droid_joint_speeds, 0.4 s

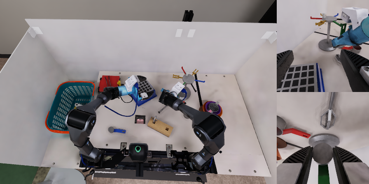R joints 36 102 -66 -45 58 103, 371 -192 236, 46 -40 -79, 67 74 1, 42. L joints -16 101 -58 78 -49 -53, 393 -5 333, 40 -87 -27, -91 -42 0, 95. Camera -89 29 1077, 50 3 -86, 4 -100 -1

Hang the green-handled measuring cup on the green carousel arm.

[0.00, 0.00, 0.01, -0.02, -0.02, 0.02, 1.00, 0.00, 0.00, 0.00, 0.00, 0.00, 0.00, 0.00]
